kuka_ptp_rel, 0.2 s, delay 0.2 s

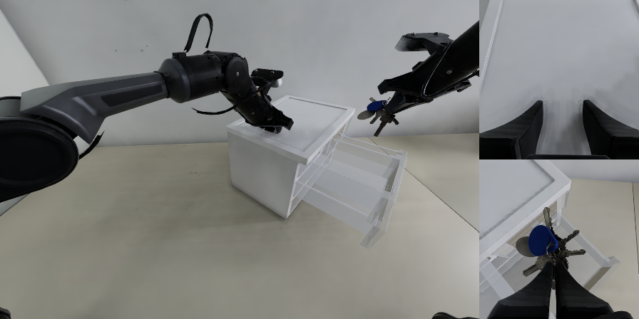R joints -21 88 -86 17 63 -28, 387 -382 297, 55 5 -83, 4 -100 -3, 2. L joints -45 120 -115 1 46 0, 418 -106 244, 51 -47 -72, -69 -73 0, 39. Camera -13 -30 462, 79 3 -61, 0 -100 -4

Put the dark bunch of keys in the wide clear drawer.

R: PTP_REL {A1 0.17, A2 3.49, A3 0.48, A4 -0.19, A5 0.81, A6 -0.70}
R: GRIP(0.0)
L: PTP_REL {A1 -0.07, A2 0.15, A3 -0.25, A4 0.07, A5 0.11, A6 -0.10}
L: GRIP(37.5)
